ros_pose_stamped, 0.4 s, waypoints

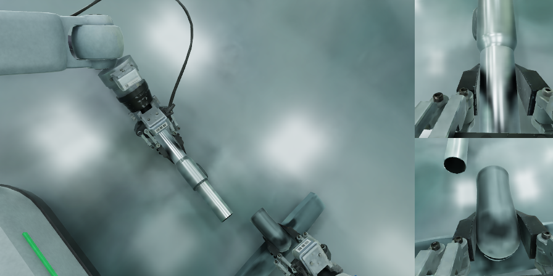R 366 -223 81, 3 71 -70, 100 -3 1, 40. L 330 44 50, -5 -76 -65, -100 7 1, 33. Camera 266 -124 768, 19 21 -96, 74 -67 0
right_pose: {position: {x: 0.3656, y: -0.2229, z: 0.0808}, orientation: {x: -0.662, y: -0.643, z: -0.280, w: 0.264}}
right_gripper: {position: 0.0400}
left_pose: {position: {x: 0.3298, y: 0.0443, z: 0.0498}, orientation: {x: 0.622, y: -0.662, z: 0.284, w: 0.307}}
left_gripper: {position: 0.0332}

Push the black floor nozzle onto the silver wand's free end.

right_pose: {position: {x: 0.3342, y: -0.2160, z: 0.0811}, orientation: {x: -0.660, y: -0.630, z: -0.297, w: 0.282}}
right_gripper: {position: 0.0000}
left_pose: {position: {x: 0.3311, y: 0.0450, z: 0.0556}, orientation: {x: 0.619, y: -0.659, z: 0.291, w: 0.313}}
left_gripper: {position: 0.0000}
